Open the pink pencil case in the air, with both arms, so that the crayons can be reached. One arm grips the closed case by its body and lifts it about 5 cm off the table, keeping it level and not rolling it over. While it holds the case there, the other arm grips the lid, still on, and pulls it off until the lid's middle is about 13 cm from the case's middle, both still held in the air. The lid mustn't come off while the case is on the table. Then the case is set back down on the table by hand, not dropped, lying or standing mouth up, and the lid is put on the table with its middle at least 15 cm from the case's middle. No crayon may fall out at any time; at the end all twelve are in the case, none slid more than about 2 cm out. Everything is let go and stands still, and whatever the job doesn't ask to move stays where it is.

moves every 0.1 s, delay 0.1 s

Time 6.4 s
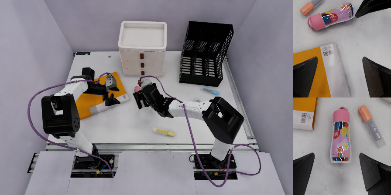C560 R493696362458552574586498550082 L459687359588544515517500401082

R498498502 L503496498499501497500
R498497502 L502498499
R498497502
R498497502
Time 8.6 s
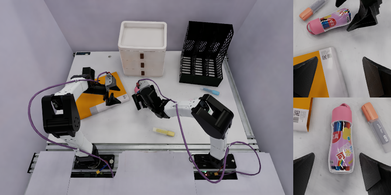C560 R491705365459552575586496550082 L460686359590542514516498401082

R501507506
R501506505
R500506506
R501506506
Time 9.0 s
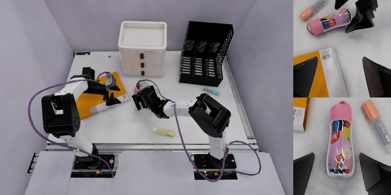C560 R491707366459551575586496550082 L460686359590542514516498401082

R501505505
R501502504
R501499504
R501499504
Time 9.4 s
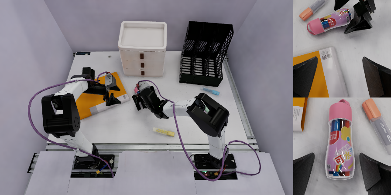C560 R491709366459552575587496550082 L460686359590542514516498401082

R501499503
R501500503
R501499503
R501500503
R501500503
R501500503
R501500503
R501500503
R502500503
R502501501
R501502499
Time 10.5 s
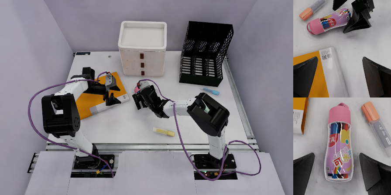C560 R491708368458551575587497550082 L460686359590542514516498401082

R501502498
R501503498
R501503498
R501503498
R501503498500500500460
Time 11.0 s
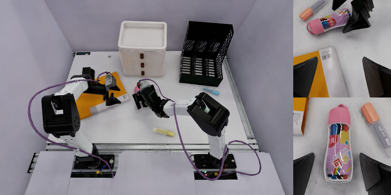C560 R491708368458550575586497550082 L460686359590542514516498401082

R502503498499500500460
R502503498499500500460
R502504497499500499460
R502504498499500499460
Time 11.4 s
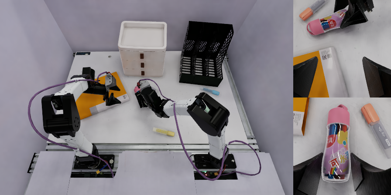C560 R491708368457550575586498550049 L460686359590542514516498401082

R502504498499500499460
R502504497
R502504498
R502500497
R502495498
R502487497499498499490
R503478497499496499490
R504470497499491499490
R505463496500488500490
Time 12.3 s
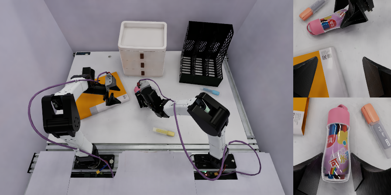C560 R491708368456552574585497552049 L460686359590542514516498401082

R504461496501481501490
R501460496502476503490
R500465495503472503490
R500472492502470503490
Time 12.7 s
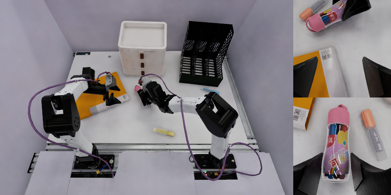C560 R494701369445553565575498566049 L460686359590542514516498401082

R500478489502468503490
R499481486502467503490
R498480485502466504490
R497479485503466504490
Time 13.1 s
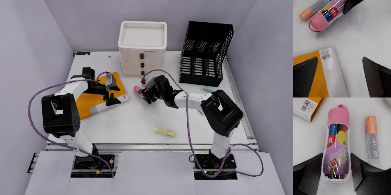C560 R497701369430554548556499583049 L460686359590542514516498401082

R496478486503466505490
R494477488503466505490
R495480488502465505490
R497487486501465504490
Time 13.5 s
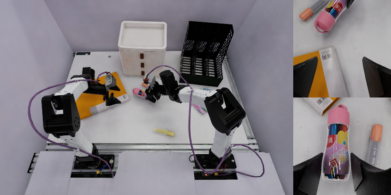C560 R497697369418550529532497595049 L460686359590542514516498401082

R499492482499468503490
R501493480497471502490
R500491479497477502490 L507502502500502500500
R499487482497481503490 L514503503500504500500
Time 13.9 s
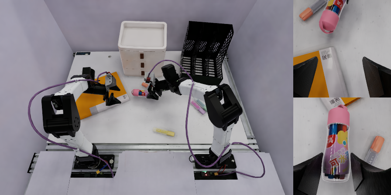C560 R497696369414550509508496600049 L460686359590542514516498401082

R499490483497487503490 L526506506500506500500
R498494485496491502490 L532508508500508500500
R498496487496493502490 L524506508501505500500
R498497488495495502490 L521505510502503500500
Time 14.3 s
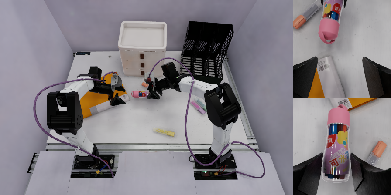C560 R498696367414550503501495600049 L469689359591542504506496400082

R497498489496495503490 L518505510502501500500
R497497491496496503490 L519505510
R497496491496496503490 L515506508
R497496491496496503490 L513506507
